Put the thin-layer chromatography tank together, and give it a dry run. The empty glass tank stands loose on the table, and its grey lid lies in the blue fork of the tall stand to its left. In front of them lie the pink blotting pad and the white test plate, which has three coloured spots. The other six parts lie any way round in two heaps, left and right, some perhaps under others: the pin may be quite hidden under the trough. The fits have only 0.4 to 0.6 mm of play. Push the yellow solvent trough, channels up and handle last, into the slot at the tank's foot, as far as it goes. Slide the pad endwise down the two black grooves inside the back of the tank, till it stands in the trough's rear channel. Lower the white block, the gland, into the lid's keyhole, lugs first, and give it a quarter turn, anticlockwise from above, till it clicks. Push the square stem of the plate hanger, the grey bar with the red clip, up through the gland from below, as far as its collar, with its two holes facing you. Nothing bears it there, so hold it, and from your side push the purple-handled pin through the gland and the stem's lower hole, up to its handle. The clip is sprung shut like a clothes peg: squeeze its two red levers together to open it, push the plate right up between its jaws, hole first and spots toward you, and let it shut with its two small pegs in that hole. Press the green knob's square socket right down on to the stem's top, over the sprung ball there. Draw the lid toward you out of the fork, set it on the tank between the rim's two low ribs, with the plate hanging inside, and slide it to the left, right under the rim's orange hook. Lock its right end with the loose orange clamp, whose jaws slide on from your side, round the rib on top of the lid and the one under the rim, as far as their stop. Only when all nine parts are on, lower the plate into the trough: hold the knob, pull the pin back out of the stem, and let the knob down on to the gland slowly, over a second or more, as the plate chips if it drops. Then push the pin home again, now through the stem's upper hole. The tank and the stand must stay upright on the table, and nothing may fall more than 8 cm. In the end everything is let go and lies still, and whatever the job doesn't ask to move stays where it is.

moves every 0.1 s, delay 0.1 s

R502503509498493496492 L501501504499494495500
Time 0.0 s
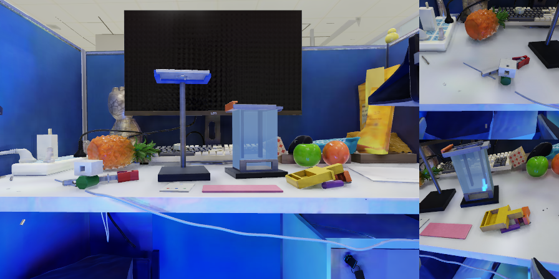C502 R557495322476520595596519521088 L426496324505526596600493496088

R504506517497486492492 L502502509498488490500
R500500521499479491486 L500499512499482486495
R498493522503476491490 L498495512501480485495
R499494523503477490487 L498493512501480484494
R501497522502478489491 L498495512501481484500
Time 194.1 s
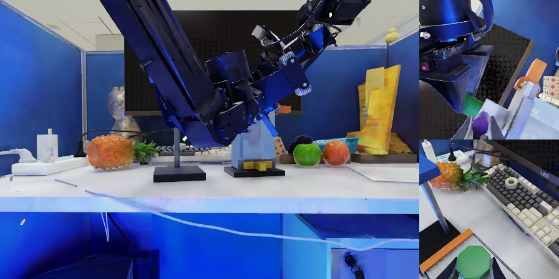C502 R526470404428543554559499580024 L528477389540468586549586509012

L499500507
L499500507
L499500508
L499500508
L499500508
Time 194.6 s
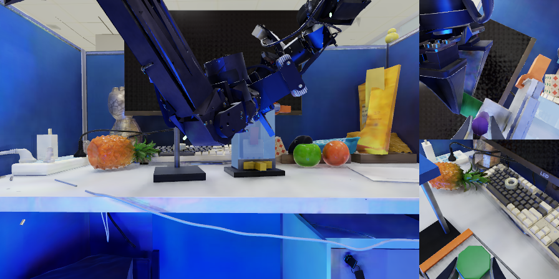C502 R526470405428543554559499580024 L528477392540468586549587509012

L500500508
L499500509
L499500507
R498500498 L498500505
R498500497 L497500504
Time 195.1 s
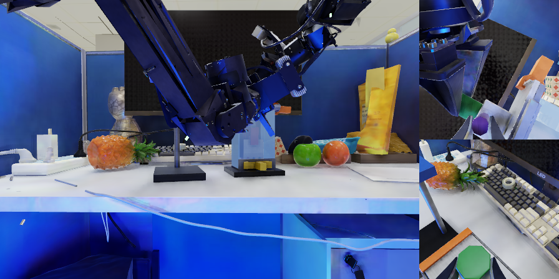C502 R526470405428543555560498580024 L529477394541468586550586509012

R498500498 L497500504
R498500498 L497500504
R498500498 L497501504
R498500498 L497500504
L498500502
hold
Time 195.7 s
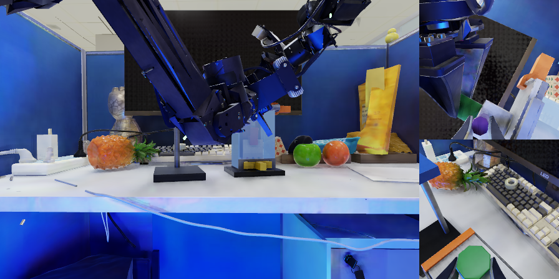C502 R526470405427543554559499581024 L528477395542468585549587508012

hold
hold
R500500500500500500517
R500500500500500500517
R501500501500500500512
R505500503
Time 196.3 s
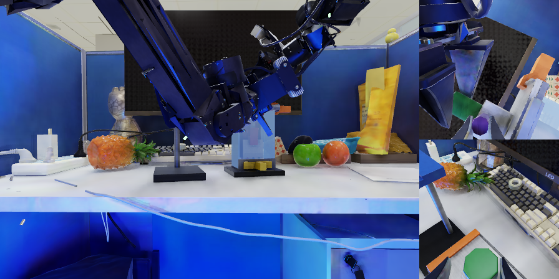C502 R524470404426543552558500582039 L528477395541468585549587508012

R504500502
R503499502
R503499502
R502499502
R502499501
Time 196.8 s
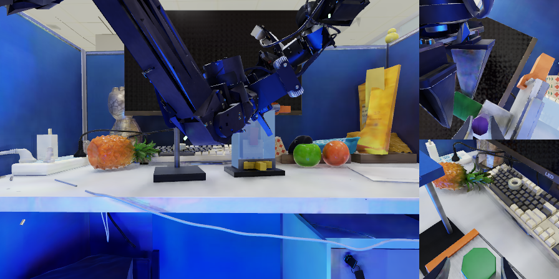C502 R525470404426543553558500581040 L528477395541468585550586508012

R507495496
R512490492
R519483485
R520478481
R522476478
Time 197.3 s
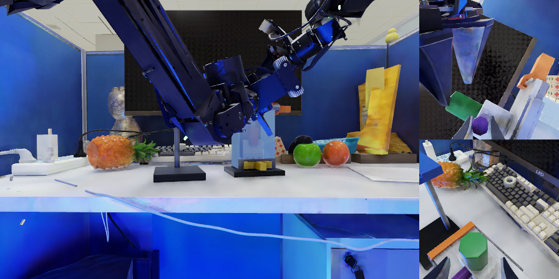C502 R532465401428543554560499580040 L528477395541468585550586508012

R524477476
R514486483
R504494491
R497501495
R496501496
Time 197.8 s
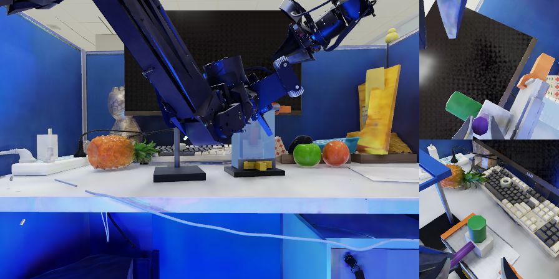C502 R539459396428543555560499580040 L528477395541468585550586508012

R496500497
R497499497
R498499497
R499499498
hold
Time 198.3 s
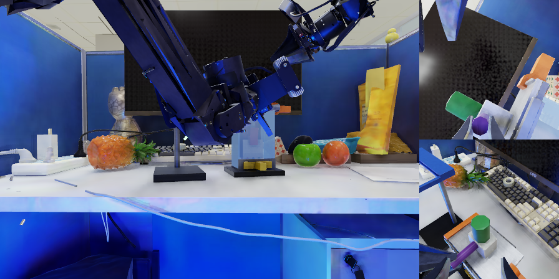C502 R539459396427543554559500581040 L528477395541468585550586509012

hold
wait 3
L500500500500500500515
L500500500500500500515
L501501500499501501510
L503504500
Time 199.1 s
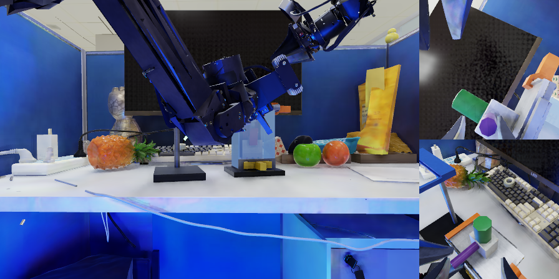C502 R539459395427542553559500581040 L527476395539466586551585510025

L503505500
L502502500
hold
hold
L496503490
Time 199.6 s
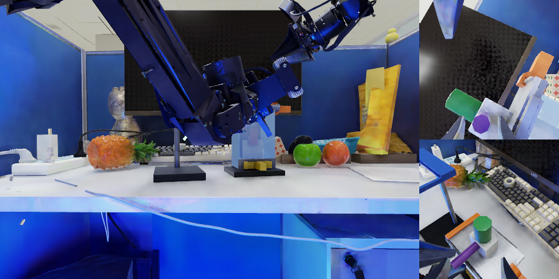C502 R539459395427542553559500581040 L528478395541469586549587508026

L491508481
L486509473
L485508468
L488504476502499498500
L479483482502498498500
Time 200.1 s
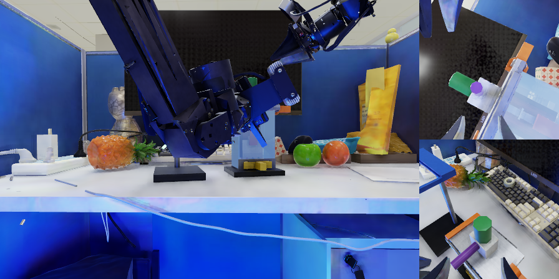C502 R539459395427542553559500581040 L523483385543470586549587506026

L469466483
L463452482503499498500
L461454484
L477475491
L493494497
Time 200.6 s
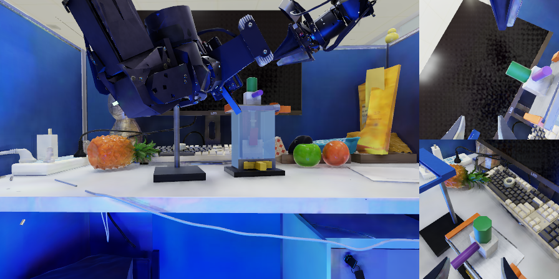C502 R539459395427542553559500581040 L508465377540467585551586510026

L502508500498500502500
L503506500
L502504500
L501503500
L500503501
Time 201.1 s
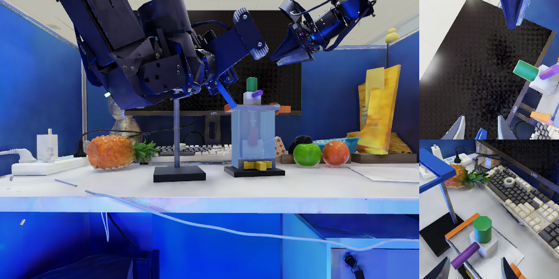C502 R539459395427542553559500581040 L507465376540468585550586509026

L500503501
L501502500
hold
hold
hold
hold
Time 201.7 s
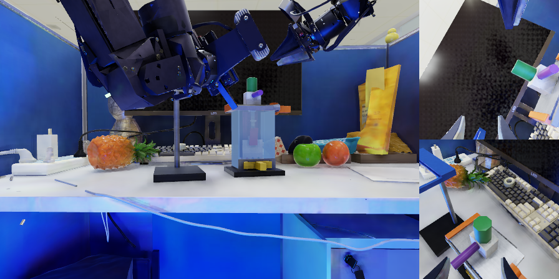C502 R539459395427542553559500581040 L508465376541468586550586509026

hold
hold
hold
hold
hold
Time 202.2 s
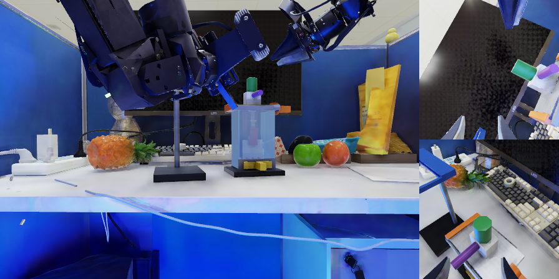C502 R539459395427542553559500581040 L508465376540468586550586509026

hold
hold
hold
hold
hold
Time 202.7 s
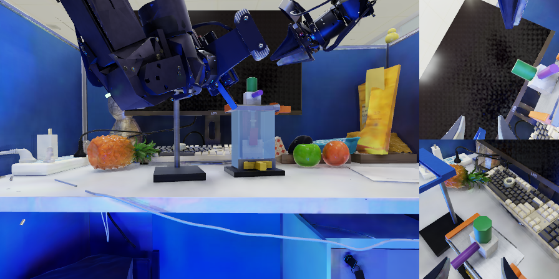C502 R539459395427542553559500581040 L508465376540468586550586509026

done
